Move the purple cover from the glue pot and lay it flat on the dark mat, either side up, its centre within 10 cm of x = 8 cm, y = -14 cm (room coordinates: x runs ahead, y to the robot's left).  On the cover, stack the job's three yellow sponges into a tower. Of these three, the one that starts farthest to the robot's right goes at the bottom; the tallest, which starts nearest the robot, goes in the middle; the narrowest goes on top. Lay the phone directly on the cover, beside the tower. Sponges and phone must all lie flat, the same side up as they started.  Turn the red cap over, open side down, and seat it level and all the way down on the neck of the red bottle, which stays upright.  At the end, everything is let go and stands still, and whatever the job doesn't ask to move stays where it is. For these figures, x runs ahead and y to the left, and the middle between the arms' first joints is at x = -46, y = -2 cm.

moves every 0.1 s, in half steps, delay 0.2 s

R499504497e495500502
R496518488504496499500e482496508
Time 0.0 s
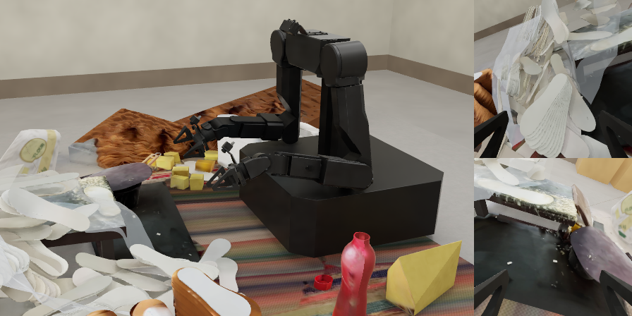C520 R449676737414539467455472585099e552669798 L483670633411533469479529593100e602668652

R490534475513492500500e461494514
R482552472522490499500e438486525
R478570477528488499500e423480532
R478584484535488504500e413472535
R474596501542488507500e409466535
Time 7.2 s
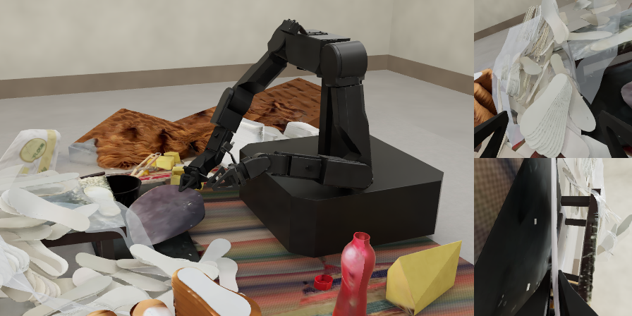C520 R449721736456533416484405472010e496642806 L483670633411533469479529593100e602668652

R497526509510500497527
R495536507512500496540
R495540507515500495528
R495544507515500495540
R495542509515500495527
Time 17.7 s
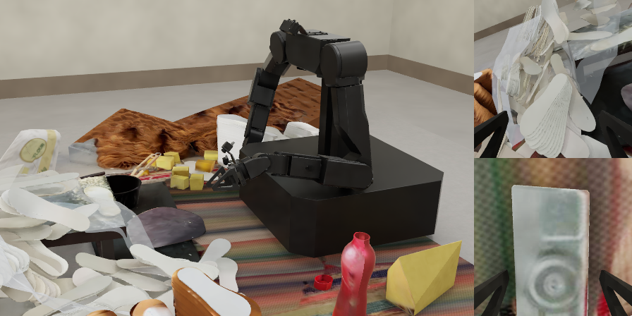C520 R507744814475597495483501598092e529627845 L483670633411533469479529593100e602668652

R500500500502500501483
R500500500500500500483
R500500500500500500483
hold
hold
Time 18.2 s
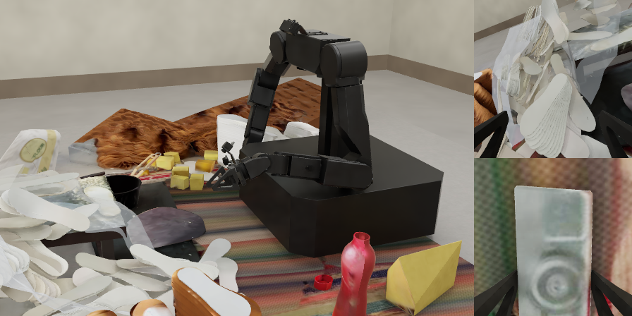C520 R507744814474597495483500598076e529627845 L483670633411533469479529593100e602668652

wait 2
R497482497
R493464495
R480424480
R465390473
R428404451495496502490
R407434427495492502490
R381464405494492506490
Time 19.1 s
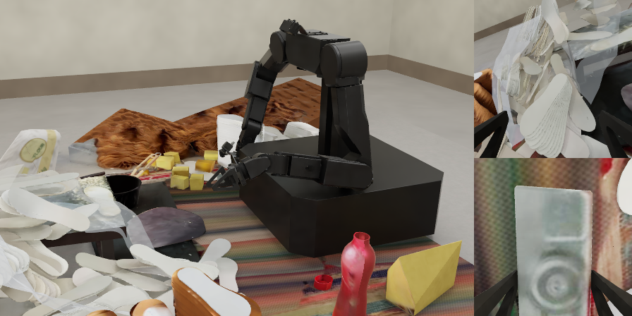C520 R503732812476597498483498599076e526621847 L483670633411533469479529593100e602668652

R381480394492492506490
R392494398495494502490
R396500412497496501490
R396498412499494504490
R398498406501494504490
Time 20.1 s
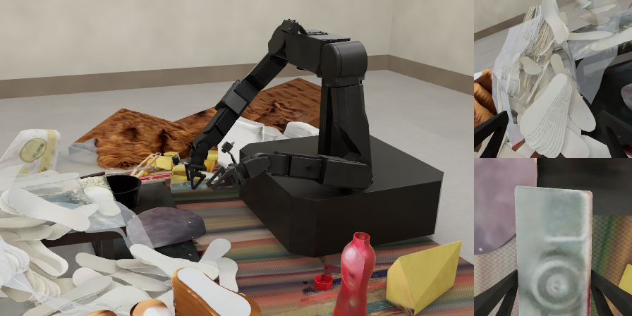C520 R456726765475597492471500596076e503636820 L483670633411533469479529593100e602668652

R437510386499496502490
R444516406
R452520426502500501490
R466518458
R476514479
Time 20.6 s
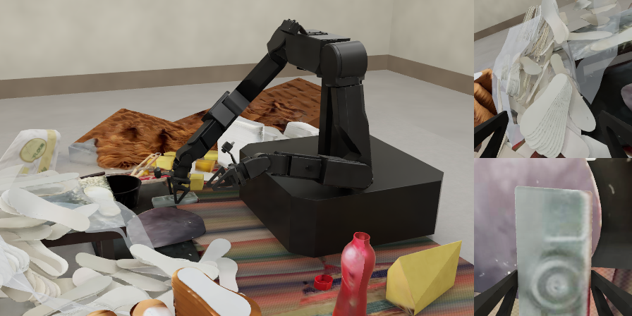C520 R442729736475596489466502594076e492642795 L483670633411533469479529593100e602668652

R484504497
R489500502
R492494499
R492494497
R493492495
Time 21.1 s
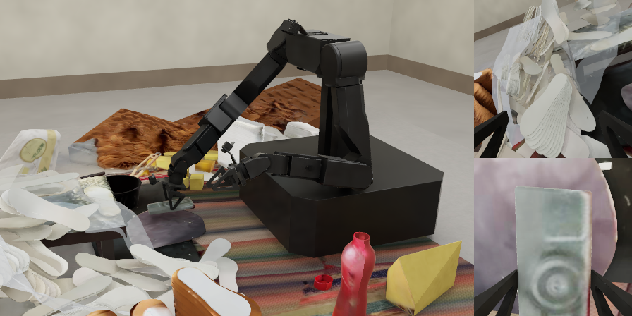C520 R439732732476597492467500595076e490643786 L483670633411533469479529593100e602668652

R493492495
R495494496
R497496497
hold
hold
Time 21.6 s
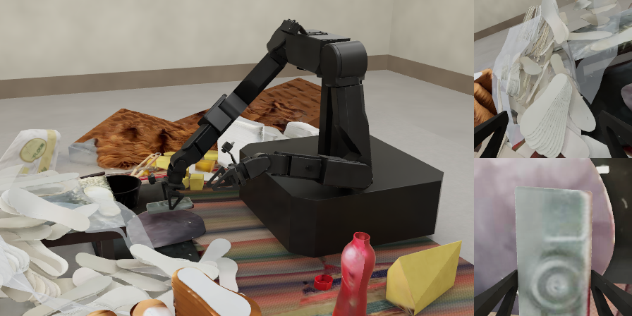C520 R438732732476597492467500595076e489643785 L483670633411533469479529593100e602668652

R496506492
R493514485
R491528471
R491536465
R493540478
R496540494
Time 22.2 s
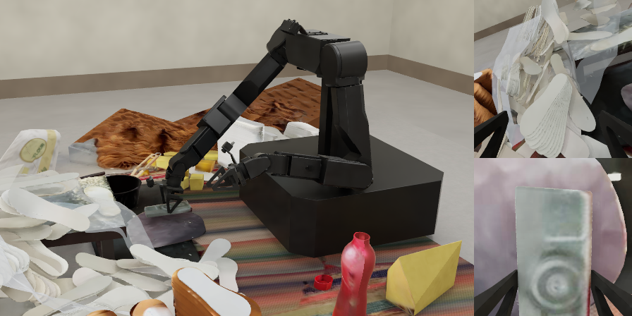C520 R436734727475596490466501594076e489643780 L483670633411533469479529593100e602668652

R498534512505504498490
R500526517505504498490
R499512510
R499504502
hold
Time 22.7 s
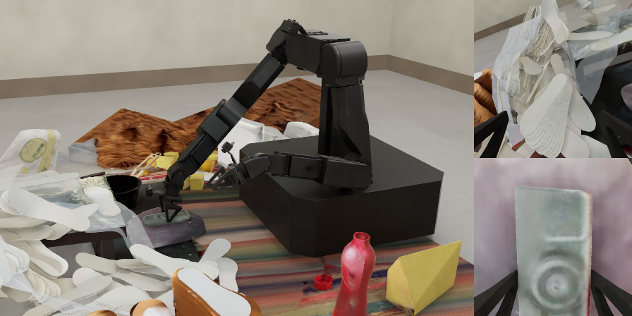C520 R436742725475597491466500594076e489644769 L483670633411533469479529593100e602668652

R501500496
R501500496
R501500496
hold
hold
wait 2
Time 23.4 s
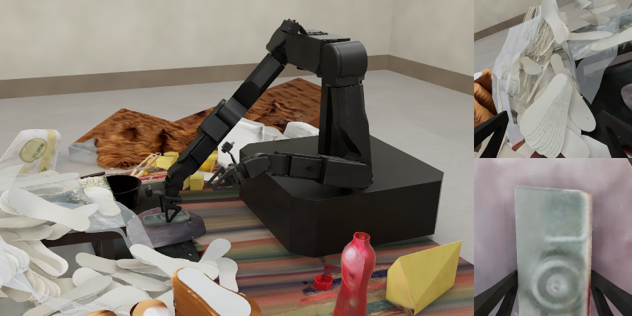C520 R436742725475597492467500594076e489644769 L483670633411533469479529593100e602668652

hold
R500500500500500500525
R500500500500500500525
R500502500498500499519
R506504502
R506506506
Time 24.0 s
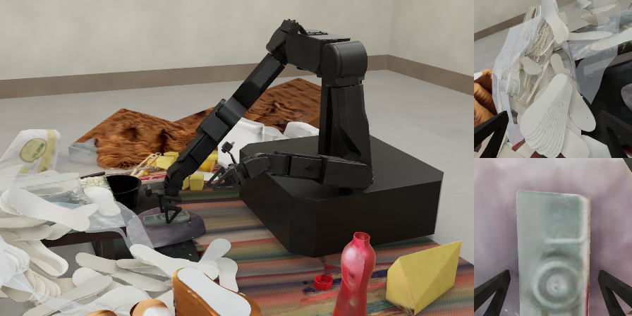C520 R435741724475596491466500594098e489644769 L483670633411533469479529593100e602668652

R505506504
R505504504
R506494506
R505484510
R513458507
R517438519
R519428541499506504500
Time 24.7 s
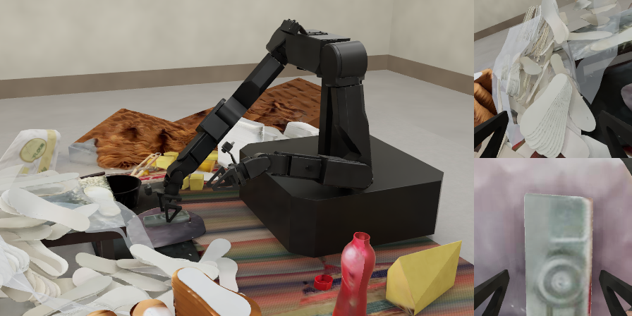C520 R436739724476597491467500595098e489644772 L483670633411533469479529593100e602668652

R520426556497516508500
R519452596499528510500
R515476626500540511500
R513490647503548510500
R513490649503548510500
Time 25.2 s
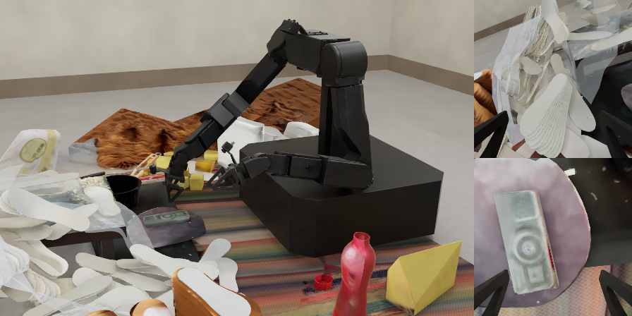C520 R438724741470595498487498599098e493644794 L483670633411533469479529593100e602668652

R508488645503548510500
R508488645503550510500
R506490651502554511500
R507492653502556511500
R508494656505558510500
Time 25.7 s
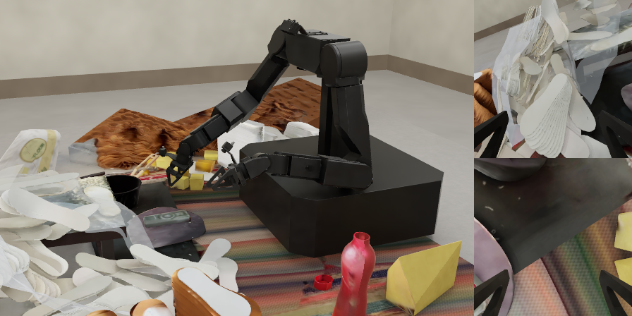C520 R440723777465592516533496594098e505646811 L483670633411533469479529593100e602668652

R508496658507558511500
R511504661507558509500
R517512661506560506500
R517530636503546503500
R519548607500530500500
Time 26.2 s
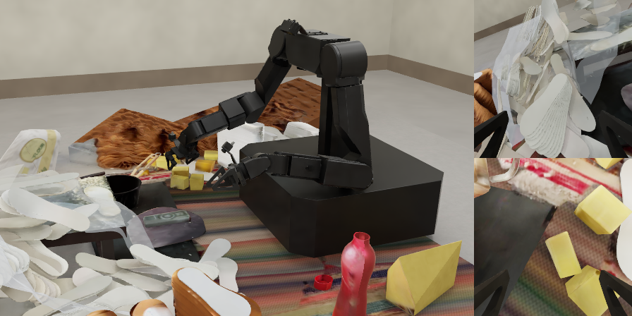C520 R439720818468587538578501563098e516649818 L483670633411533469479529593100e602668652

R520550564501514496500
R516540540501508496500
R500518511
R498506499
R495502496
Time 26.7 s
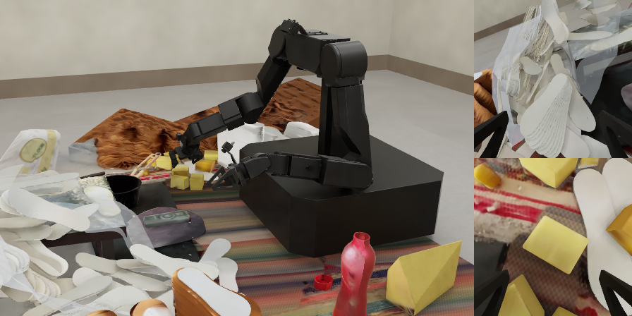C520 R443729834474586543585500552098e517649819 L483670633411533469479529593100e602668652

R496502494
R498500495
hold
hold
hold
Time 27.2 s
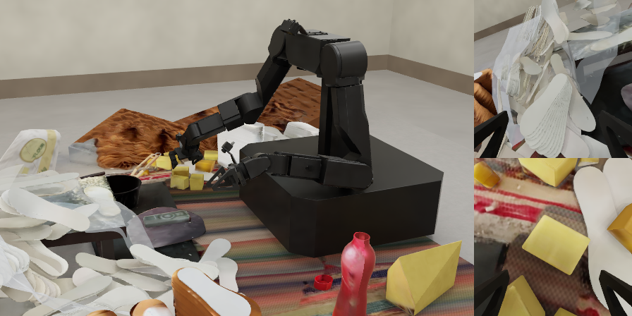C520 R443729834474586543586500552098e517649819 L483670633411533469479529593100e602668652

R499498502500488500500
R500498506500478500500
R509498522503458499494
R518494545507442498494
R523490561511434498491
R519490549509432499495
R518492540509434499492
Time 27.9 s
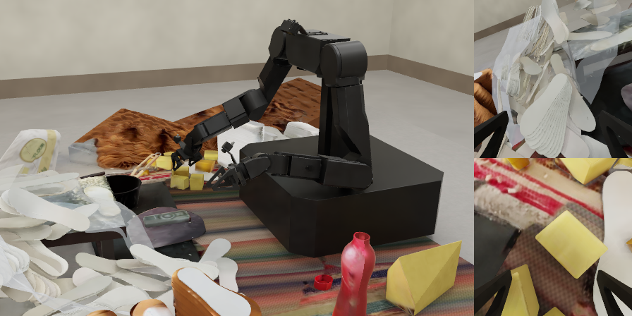C520 R442730833460587528564504577091e521646826 L483670633411533469479529593100e602668652

R521496542510438497495
R518520545510456497495
R515546554510474495500
R505554546509492493500
R488546528506502496500
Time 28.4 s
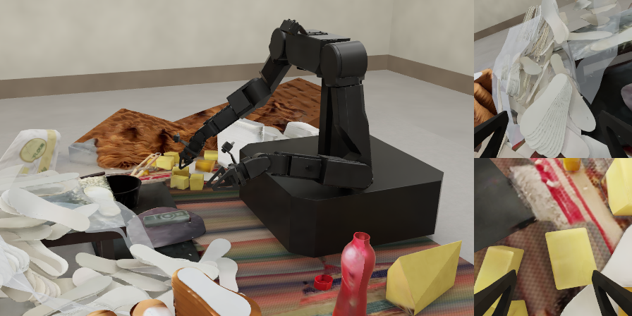C520 R443732838449586504513503599081e522637835 L483670633411533469479529593100e602668652

R494538511
R505530515504502495500
R512516521506500496500
R509506516506500496500
R506504506
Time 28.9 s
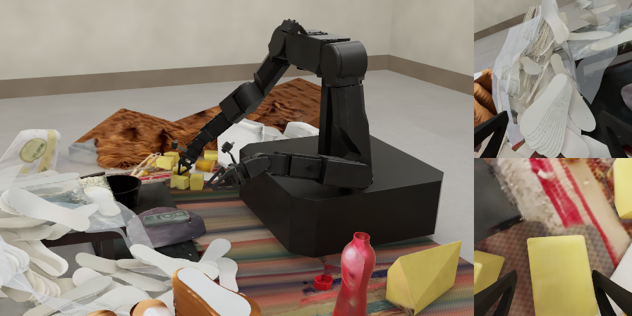C520 R440739840449586505514502599081e514639828 L483670633411533469479529593100e602668652

R504502501
R503502503
R504502501
R503500503
hold
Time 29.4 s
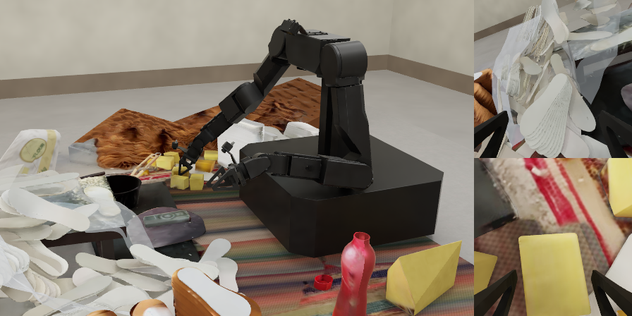C520 R440739841450586506514501599081e514639828 L483670633411533469479529593100e602668652

hold
R503500503500500500460
R503500503500500500460
R502500505500500500465
R501500504500500500485
R501500503500500500485
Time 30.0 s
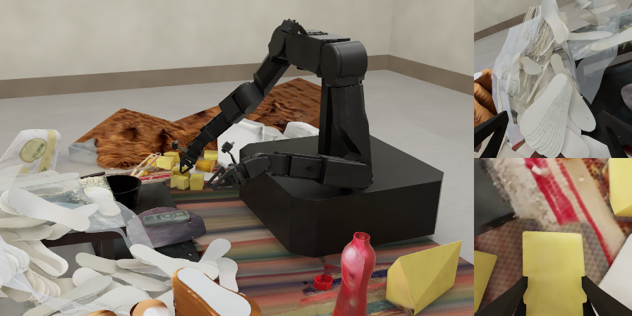C520 R440740841450586506514501599047e514639828 L483670633411533469479529593100e602668652

R501500503502500501485
hold
hold
hold
hold
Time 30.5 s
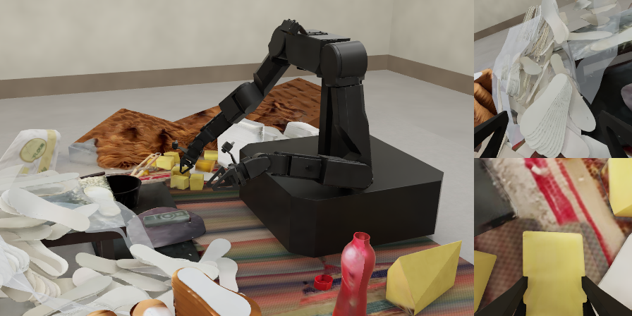C520 R440740841450586507514500599047e515639829 L483670633411533469479529593100e602668652

R503492499
R505484498
R508460490
R506436489
R501412473496496505490
R497404448496494505490
R496424397495488507490
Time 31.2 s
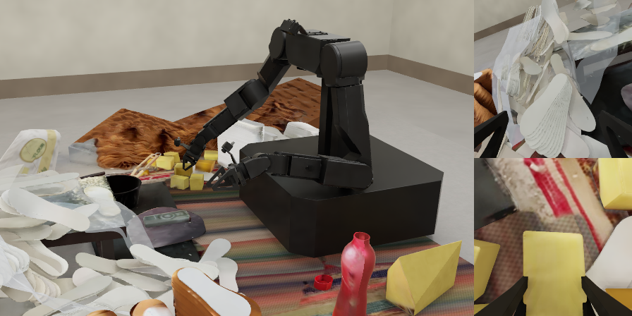C520 R444733841452587510516498599047e521637835 L483670633411533469479529593100e602668652

R497448354494486506490
R497474329492484504490
R503492319491482501490
R508502318489484500490
R494490321490486503490
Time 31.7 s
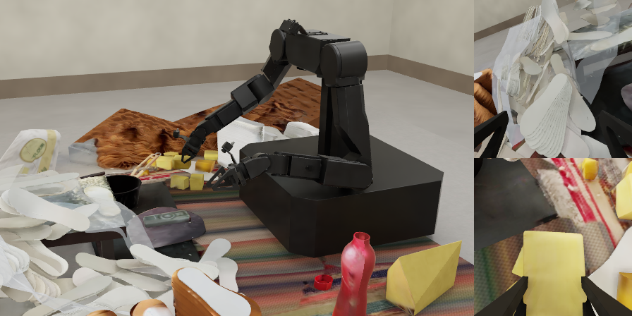C520 R445720820450586509510496599047e526634839 L483670633411533469479529593100e602668652

R493488330492486504490
R495490328492486504490
R501494330493486502490
R501496330493484502490
R500494334493486502490
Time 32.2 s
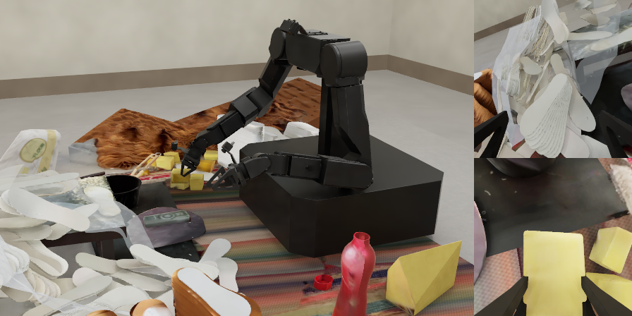C520 R447721782450586502500497600047e521646825 L483670633411533469479529593100e602668652

R501496337494486500490
R500500339496486501490
R499504347498488499490
R504512353499488497490
R502512356498490499490
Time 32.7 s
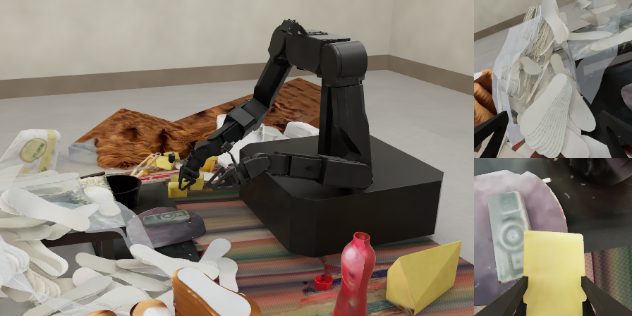C520 R447720744449586494487500599046e513655803 L483670633411533469479529593100e602668652

R501518377500494500490
R502522394
R499522432
R497518454
R493508483
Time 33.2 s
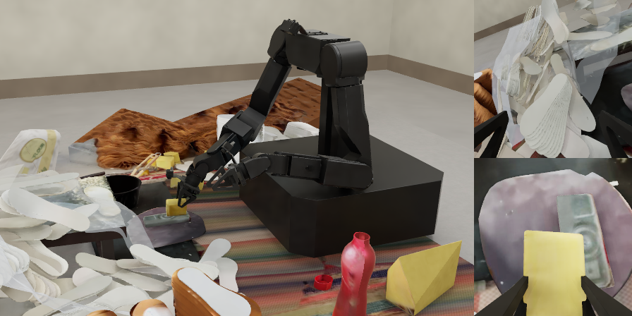C520 R449724713450586489480501598046e508659780 L483670633411533469479529593100e602668652

R494502494
R493496495
R493496495
R494494494
R494494494
R496496494
R500498494
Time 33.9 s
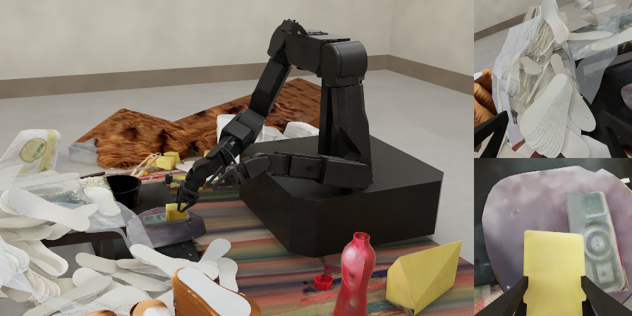C520 R449726710450586491481500598046e508660774 L483670633411533469479529593100e602668652

hold
hold
hold
hold
hold
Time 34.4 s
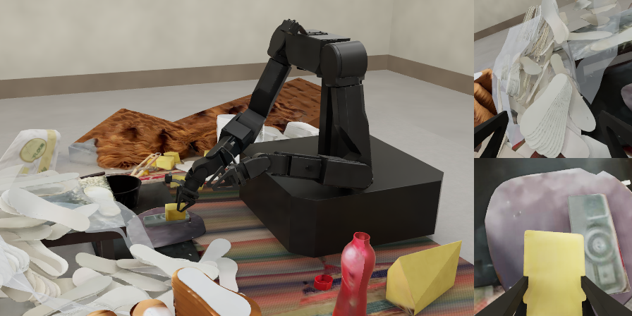C520 R449726709450586490481500598046e508659772 L483670633411533469479529593100e602668652

R497510484
R496522469
R499538455
R499548455
R500548481502502494490
R501542504502504494490
R498526518
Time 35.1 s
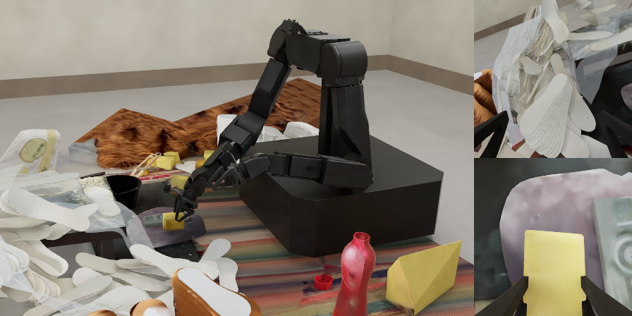C520 R448732698449585488479501598046e507659762 L483670633411533469479529593100e602668652

R498514516
hold
hold
hold
R500500500499500497540
R500500500500500500540
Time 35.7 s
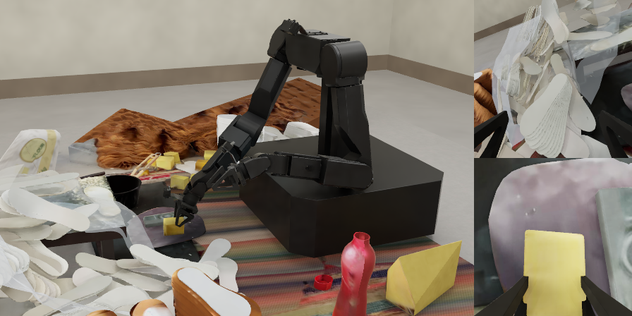C520 R448736700450586490480500598046e507658759 L483670633411533469479529593100e602668652

R497500501500500500536
R502502501501500498516
R499500502500500500505
hold
hold
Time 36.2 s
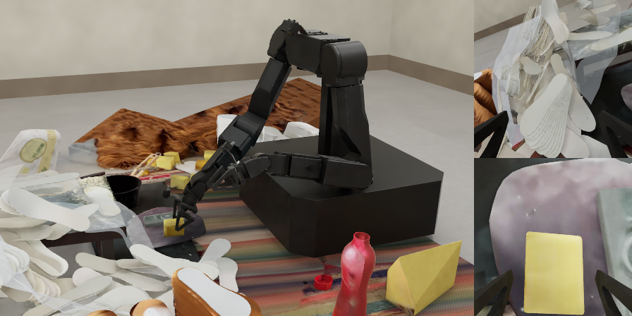C520 R447736700450586490480500598090e507658759 L483670633411533469479529593100e602668652

hold
R507490505
R512480508
R528448506
R544432520
R544438556497498501500
R535448587497500501500
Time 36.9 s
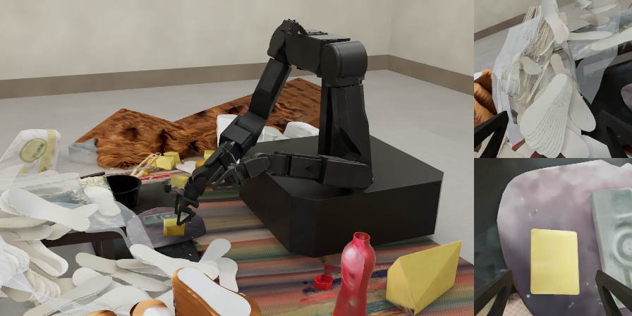C520 R452728702452587492483499598090e509659767 L483670633411533469479529593100e602668652

R521468633500504500500
R517486648501506498500
R518490653499508497500
R517488650499508497500
R516488652501508496500
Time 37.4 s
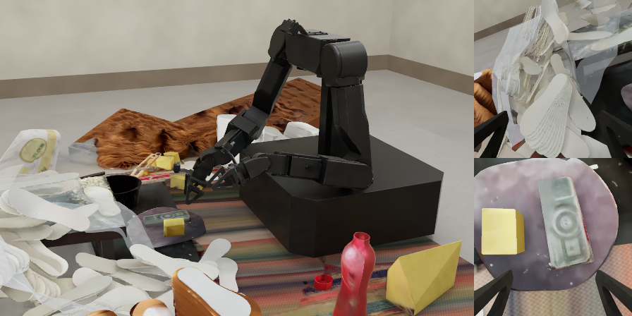C520 R457721730453588493487501599090e515659794 L483670633411533469479529593100e602668652

R514490651501510496500
R514490651501510498500
R515494654501510496500
R514496658504510495500
R511494659505510498500
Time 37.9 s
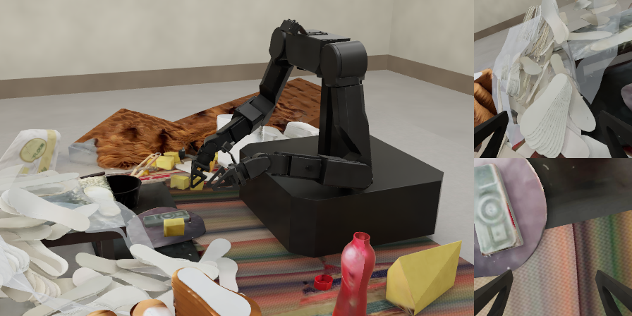C520 R459720762457590496494502600090e524652819 L483670633411533469479529593100e602668652

R512496657505510498500
R516500657504510495500
R512518638506508496500
R511536629510506497500
R515544588506504496500
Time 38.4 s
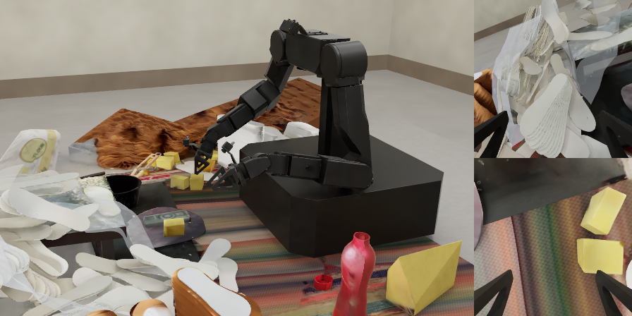C520 R461719796459591497501504600090e533640837 L483670633411533469479529593100e602668652

R516540569506504496500
R511522542505504498500
R507510528505504498500
R506502513
R506502513
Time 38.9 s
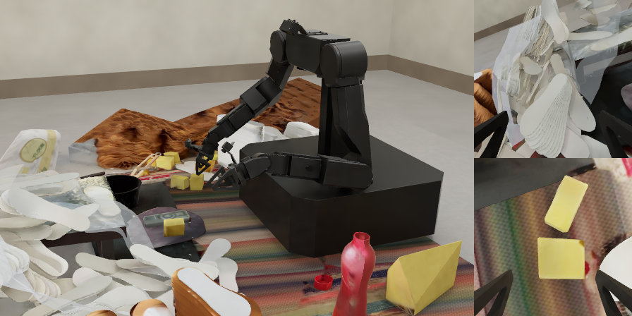C520 R462726810460591500504502600090e535637841 L483670633411533469479529593100e602668652

R506502513
R506502513
R506502513
R505502510
R502500507
R501500504
hold
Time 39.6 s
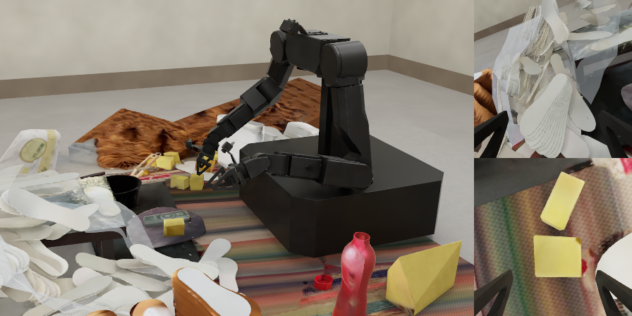C520 R463727811460592501504501600090e535636841 L483670633411533469479529593100e602668652

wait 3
R496516505
R493532508
R487552508
R476562491
R480556480
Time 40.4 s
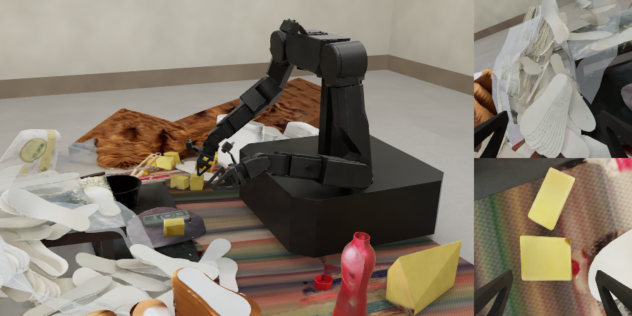C520 R462730815460592502504499600090e534637840 L483670633411533469479529593100e602668652

R487542483
R491522488
R493510485
R494504476
R495504473
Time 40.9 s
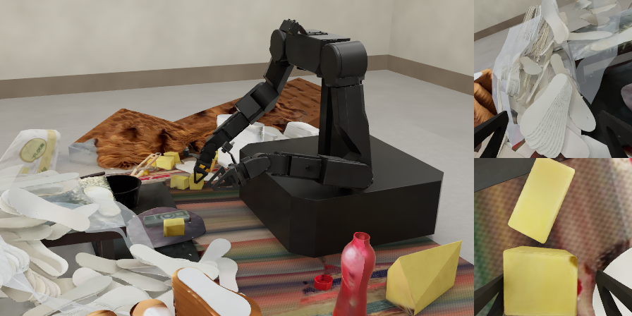C520 R459739817461592503505499600090e531642835 L483670633411533469479529593100e602668652

R495504473
R495504473
R495502479
R496500488
R498500495
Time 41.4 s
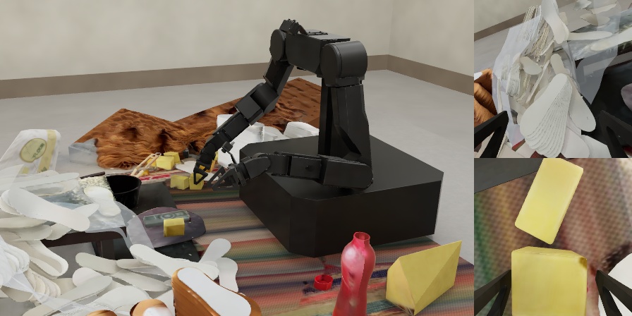C520 R459739815461592502505500600090e530642834 L483670633411533469479529593100e602668652

R499500496
hold
hold
R499500497500500500460
R501500498500500500460
R499498497500500500467
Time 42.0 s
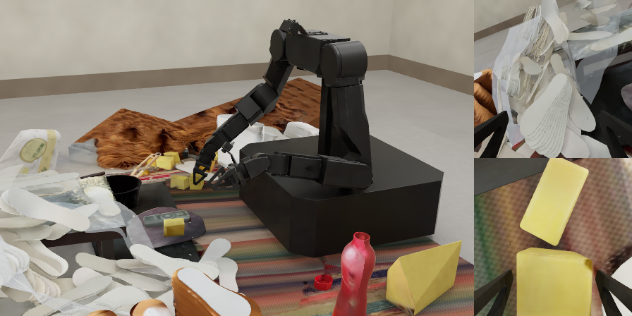C520 R459739814460592502505500600083e530642834 L483670633411533469479529593100e602668652

R500498500500502500488
R499500502500502500489
R500500500500500500489
hold
hold
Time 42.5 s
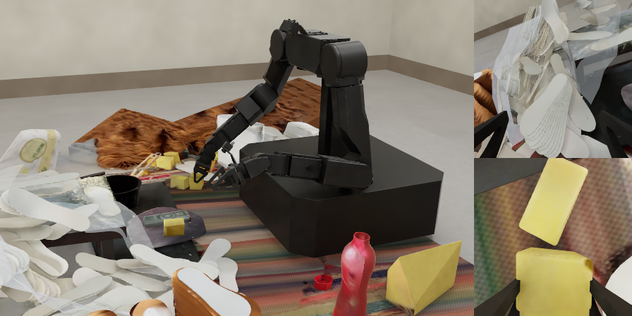C520 R459739814460592502505500600056e531642834 L483670633411533469479529593100e602668652

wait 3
R503486499
R504470495
R509432482
R519404483
R508402448499492502490
R497414401497488503490
R491446363496484505490
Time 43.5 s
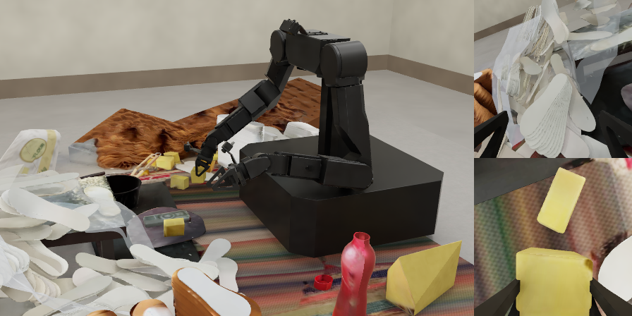C520 R462728811462592504507498600056e533640837 L483670633411533469479529593100e602668652

R490472344492484504490
R492490338491486501490
R493490347496486501490
R492490355496486501490
R490490354496484501490
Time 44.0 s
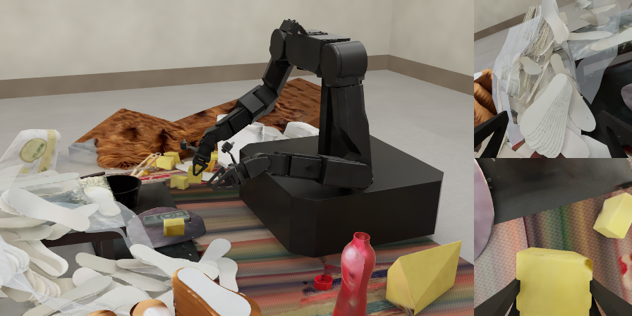C520 R460719781461592501498498600056e527645829 L483670633411533469479529593100e602668652

R493496358498484499490
R493500359498486499490
R493508370500488500490
R495512377501488498490
R496512397501494496490
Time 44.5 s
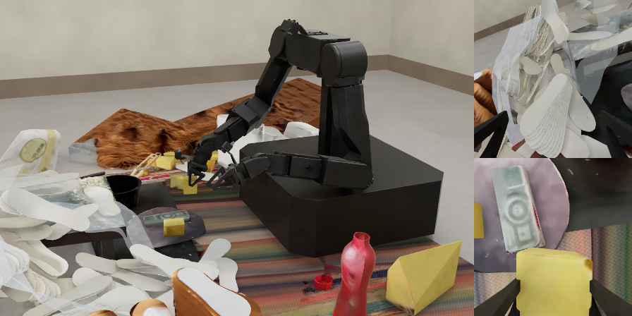C520 R457716745460591493485501599056e515654809 L483670633411533469479529593100e602668652

R492510414503498499490
R494512445
R498512465
R499510491
R499508502
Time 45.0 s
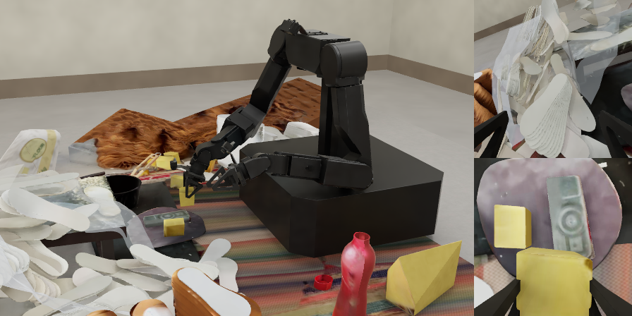C520 R456717721461591490480502598056e509658789 L483670633411533469479529593100e602668652

R500506506
R500504506
R500504506
R500504506
R499504504
R499502504
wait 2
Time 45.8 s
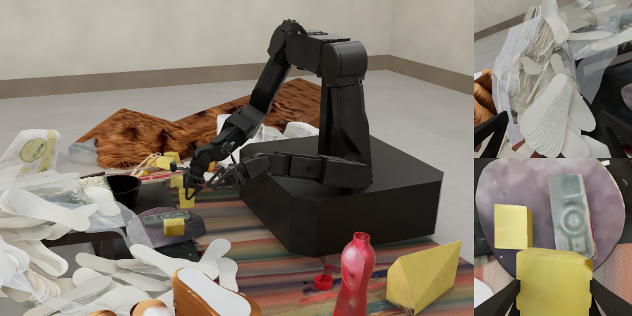C520 R456718720461592492481501598056e508658787 L483670633411533469479529593100e602668652

hold
R491502484
R484504467
R470508428
R462510397
R465518402
R472526422
